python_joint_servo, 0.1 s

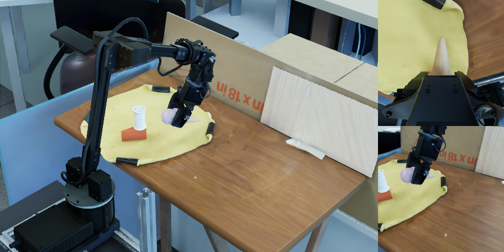R joints 4 15 10 13 85 30, 283 52 68, -37 20 -91, -50 -86 1, 41. Camera -528 -784 861, 58 57 -57, 70 -71 0
arm.servo_j([0.068, 0.259, 0.177, 0.224, 1.479, 0.516])
arm.gripper.move(0.041)

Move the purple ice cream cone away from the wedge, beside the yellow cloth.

arm.servo_j([-0.026, 0.219, 0.246, 0.191, 1.461, 0.432])
arm.gripper.move(0.028)
